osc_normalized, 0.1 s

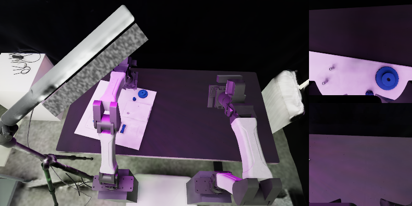R 343 -243 239, 75 2 -66, 2 -100 0, 73. L 506 204 88, 43 -2 -90, -8 -100 -1, 51. Camera -105 27 998, 50 3 -87, 3 -100 -2

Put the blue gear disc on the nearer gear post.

[0.000, 0.000, 0.000, 0.000, 0.000, 0.000, -0.98, 0.006, -0.036, -0.005, 0.006, -0.004, -0.019, -0.38]
